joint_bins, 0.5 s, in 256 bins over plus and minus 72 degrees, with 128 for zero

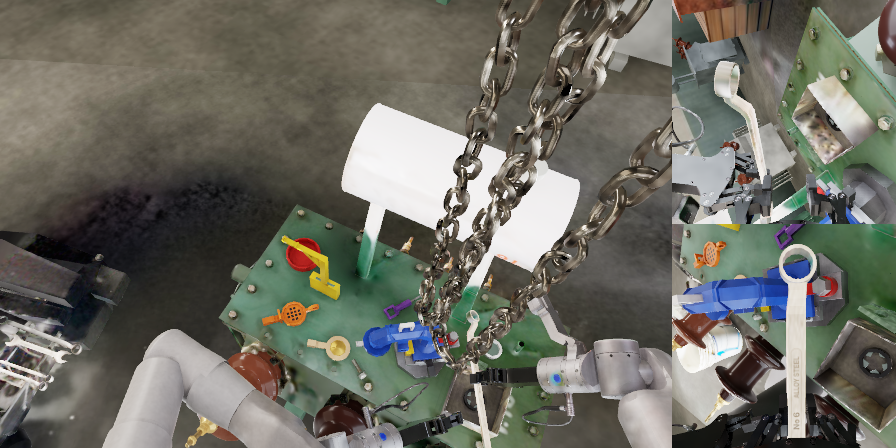R joints 106 39 -130 -71 115 60 36, 460 -154 182, -13 59 -79, 36 -72 -59, 16. L joints -58 26 92 -122 52 45 -45, 367 -121 174, 64 -60 -48, -19 48 -86, 33. Camera 149 0 1107, 47 22 -86, 43 -90 0

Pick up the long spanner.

128 128 128 128 128 128 128 0 124 122 131 131 131 128 124 123
